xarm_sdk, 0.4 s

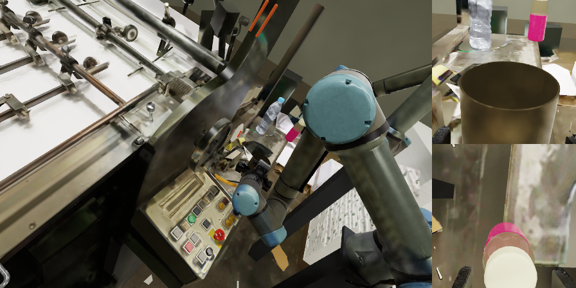R 368 -388 9, 0 0 -100, 100 9 0, 65. L 423 174 -79, 8 -94 -34, -100 -8 1, 87. Camera 441 919 479, 19 -78 -60, -78 -49 39
right.set_servo_cartesian([368.1, -388.1, 8.9, 179.7, 0.1, 95.2])
right.set_gripper_position(631)
left.set_servo_cartesian([422.6, 173.5, -79.0, 179.2, -69.9, -84.5])
left.set_gripper_position(842)

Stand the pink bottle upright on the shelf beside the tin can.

right.set_servo_cartesian([367.1, -388.1, -9.1, 179.8, -0.1, 95.2])
right.set_gripper_position(633)
left.set_servo_cartesian([420.1, 212.7, -27.9, 179.6, -70.0, -85.0])
left.set_gripper_position(850)
